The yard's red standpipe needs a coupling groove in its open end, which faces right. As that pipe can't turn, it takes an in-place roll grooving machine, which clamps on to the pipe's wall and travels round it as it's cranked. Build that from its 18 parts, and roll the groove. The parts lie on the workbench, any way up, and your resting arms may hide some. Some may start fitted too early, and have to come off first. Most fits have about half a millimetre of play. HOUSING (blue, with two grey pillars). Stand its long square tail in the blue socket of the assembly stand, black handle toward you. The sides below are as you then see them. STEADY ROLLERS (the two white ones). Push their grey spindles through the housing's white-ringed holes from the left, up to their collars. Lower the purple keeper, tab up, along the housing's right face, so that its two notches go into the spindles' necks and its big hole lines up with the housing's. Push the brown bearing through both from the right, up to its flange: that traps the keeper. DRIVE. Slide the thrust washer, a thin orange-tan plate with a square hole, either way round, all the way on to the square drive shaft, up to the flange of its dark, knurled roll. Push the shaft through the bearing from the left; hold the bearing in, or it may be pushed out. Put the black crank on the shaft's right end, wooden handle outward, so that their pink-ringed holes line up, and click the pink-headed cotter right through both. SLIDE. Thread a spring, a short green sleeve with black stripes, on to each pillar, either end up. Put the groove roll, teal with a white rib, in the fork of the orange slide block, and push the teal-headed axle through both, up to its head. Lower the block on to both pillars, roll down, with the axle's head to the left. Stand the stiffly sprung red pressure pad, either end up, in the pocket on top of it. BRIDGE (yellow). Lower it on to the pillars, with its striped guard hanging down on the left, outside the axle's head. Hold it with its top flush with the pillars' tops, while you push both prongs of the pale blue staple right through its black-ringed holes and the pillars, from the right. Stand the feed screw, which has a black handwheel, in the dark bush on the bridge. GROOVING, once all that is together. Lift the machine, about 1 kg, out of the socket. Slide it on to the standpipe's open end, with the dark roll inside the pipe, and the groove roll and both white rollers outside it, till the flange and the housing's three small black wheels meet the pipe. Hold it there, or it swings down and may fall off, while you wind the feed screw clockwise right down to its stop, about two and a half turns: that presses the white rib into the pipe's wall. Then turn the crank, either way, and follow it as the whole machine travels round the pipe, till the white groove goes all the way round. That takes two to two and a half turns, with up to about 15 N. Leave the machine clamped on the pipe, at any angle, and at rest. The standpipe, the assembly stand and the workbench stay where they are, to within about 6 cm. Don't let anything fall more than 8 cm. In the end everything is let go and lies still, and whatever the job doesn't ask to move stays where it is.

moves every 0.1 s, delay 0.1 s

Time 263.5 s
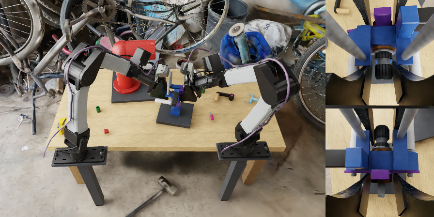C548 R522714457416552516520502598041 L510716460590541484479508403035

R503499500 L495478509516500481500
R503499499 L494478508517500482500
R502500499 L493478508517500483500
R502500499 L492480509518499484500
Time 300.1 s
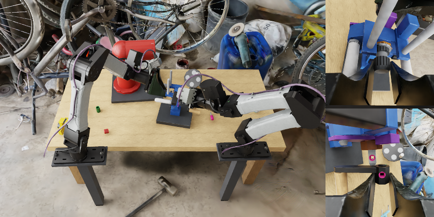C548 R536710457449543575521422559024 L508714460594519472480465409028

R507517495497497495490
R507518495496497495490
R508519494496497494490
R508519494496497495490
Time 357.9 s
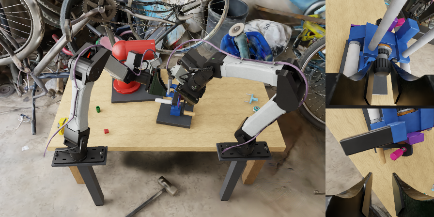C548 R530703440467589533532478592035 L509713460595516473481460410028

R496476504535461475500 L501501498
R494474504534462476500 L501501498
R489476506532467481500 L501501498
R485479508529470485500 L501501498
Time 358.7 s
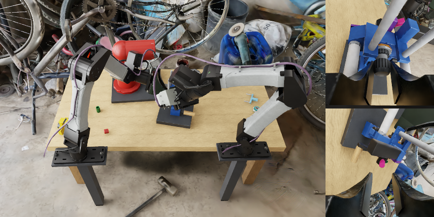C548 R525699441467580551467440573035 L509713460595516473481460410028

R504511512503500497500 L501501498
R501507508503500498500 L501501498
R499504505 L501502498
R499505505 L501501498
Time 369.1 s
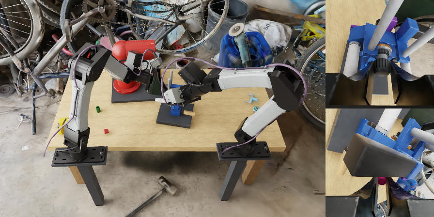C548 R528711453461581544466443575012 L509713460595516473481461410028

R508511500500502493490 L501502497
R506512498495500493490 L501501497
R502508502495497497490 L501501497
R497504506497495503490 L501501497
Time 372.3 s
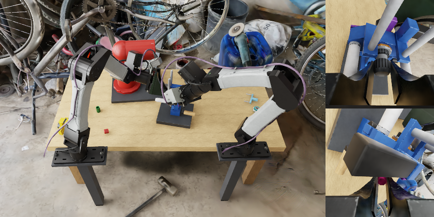C548 R528711454461582542465445576012 L509713461595516473481461410028

R504510510505499501490 L501502497
R506513508506500498490 L501502497
R507514507506501496490 L501502497
R507514507504501496490 L501502497
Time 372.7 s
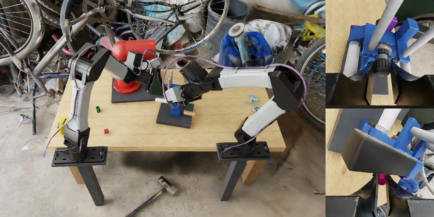C548 R528711454459581541466444576012 L509713461595516473481460410028

R506514507504501496490 L501502497
R506514507504501496490 L501501497
R506514507504501496490 L501502497
R506513507504500496490 L501502497
R506514507504500496490 L501501497
R506514507504501496490 L501501497
R506514507504501496490 L501502497
R506514507504501496490 L501502497
R506514507504500496490 L501501497
R506514507504500496490 L501502497
R506514507504500496490 L501502497
R506514507504501496490 L501502497
R506514507504501496490 L501501497
R506514507504501496490 L501502497
R504508502501500497490 L501502497
R503503497497500499490 L501502497
R501501499499500500514 L501502497
R499499502500500500508 L501502497
R499500502501500500506 L501502497
R495498502 L501502497
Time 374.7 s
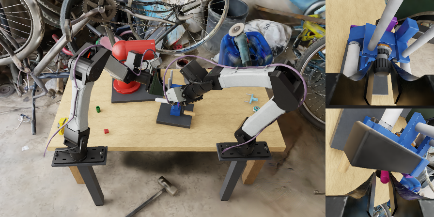C548 R531712454464584541466447578021 L509713460595516473481460410028

R488495502502497505500 L501502497
R487495501502497505500 L501502497
R487495501502497505500 L501502497
R487495501502497505500 L501502497
R488495501502497505500 L501502497
R489496501502497505500 L501502497
R489496502502497505500 L501502497
R490496502502498504500 L501502497
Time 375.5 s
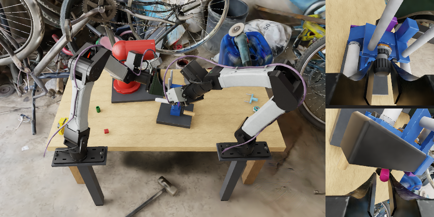C548 R531712454464584541466447578020 L509713460595516473481460410028

R491496502502498504500 L501502497
R493496502502498503500 L501502497
R493497501502498503500 L501502497
R494497501502498503500 L501502497
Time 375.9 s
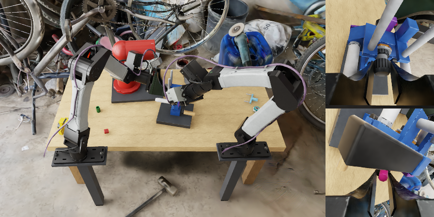C548 R530712454463583541467446578020 L509713460595516473481460410028

R494497501502499503500 L501502497
R494497501502499503500 L501502497
R494497502501499502500 L501502497
R494496501501499502500 L501502497
R494496501501499502500 L501502497
R494496502501499502500 L501502497
R495497502 L501502497
R495497501 L501502497
R495497501 L501502497
R502496498500499500500 L501502497
R509495494498498499500 L501502497
R515491492497499498500 L501502497
R521487490497499498500 L501502497
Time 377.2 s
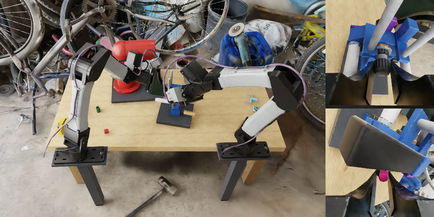C548 R530712453461583540466446577020 L509713460595516473481460410028

R527485489495501498505 L501502497
R532488488492503496505 L501502497
R535499485483508496509 L501502497
R533507483475511497506 L501502497
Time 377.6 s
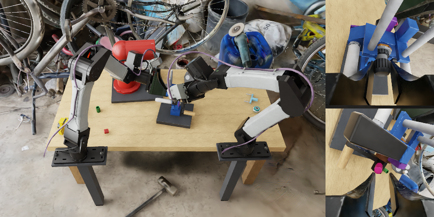C548 R530706453454580539469445577027 L509713460595516473481460410028

R532512481464517501510 L501502497
R531516477454521505506 L501502497
R530517476448525508509 L501502497
R527514472445527512506 L501502497
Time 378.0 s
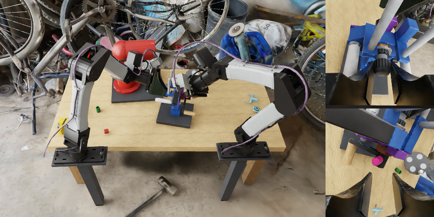C548 R535708455449584520492472596040 L509713460595516473481460410028

R523507471446527515500 L501502497
R519502472446528518500 L501502497
R516496474447528521500 L501502497
R513492476448528523500 L501502497
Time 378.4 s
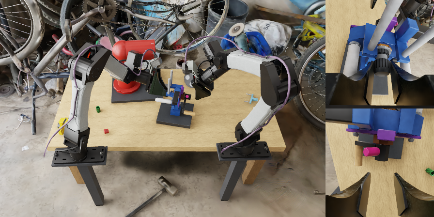C548 R540710457433575504520512597042 L509713460595516473481460410028

R511488478449528526500 L501502497
R510484481450528528500 L501502497
R511483482453526528500 L501502497
R512484483455524528500 L501502497
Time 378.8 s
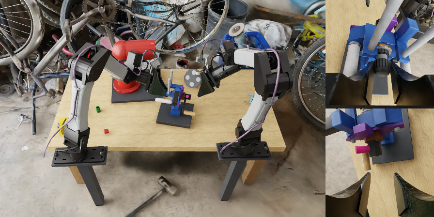C548 R543708459418557503534545582042 L509713460595516473481460410028

R511487481460520524500 L501502497
R511491479463517521500 L501502497
R508492479469513515500 L501502497
R507494480474510510500 L501502497
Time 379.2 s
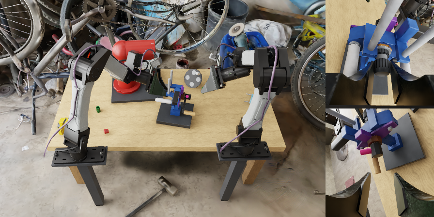C548 R546707460409540507535568564042 L509713460595516473481460410028

R504495481478507507500 L501502497
R503497481479505505500 L501502497
R503498481480504504500 L501502497
R504498481481504503500 L501502497
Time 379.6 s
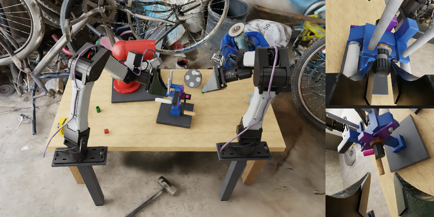C548 R546706460407537508534572561042 L509713460595516473481460410028

R504498481481504503500 L501502497
R504497481482504503500 L501502497
R503498481483503502500 L501502497
R500498480484502502500 L501502497
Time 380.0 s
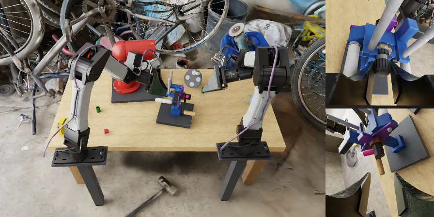C548 R547706460407536509534574558042 L509713460595516473481460410028

R499499481485501501500 L501502497
R499498484487500501500 L501502497
R500498487490500500500 L501502497
R500498490493500500500 L501502497
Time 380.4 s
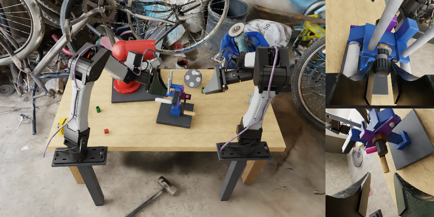C548 R547706456407536506534579550042 L509713460595516473481460410028

R500498494496500500500 L501502497
R500498496 L501502497
R500499498 L501502497
L501502497
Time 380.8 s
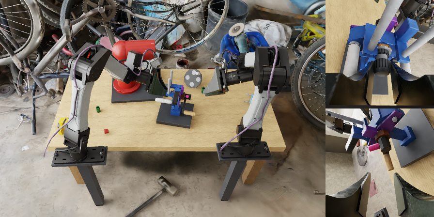C548 R547706455407536505534581547042 L509713460595516473481460410028

L501502497
L501502497
L502499501504500498490
L504496504508499496490
L505496505515499493490
L506494506521497492490
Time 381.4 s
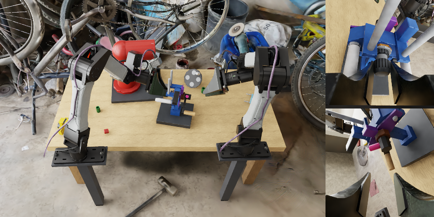C548 R547706455407536505534582547042 L509713460595514474480466408028

L505496506526497491490
L504497505529496491490
L504497505531496492490
L503498504530495494490
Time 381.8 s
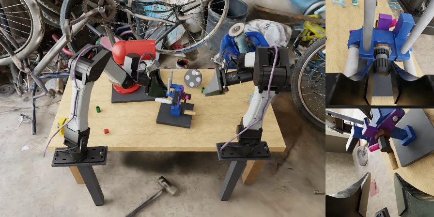C548 R547706455407536505534582547042 L509714460596511476477487404028

L502498503526495496490
L502499503521495498490
L501500502514495500490
L500501501509495501490
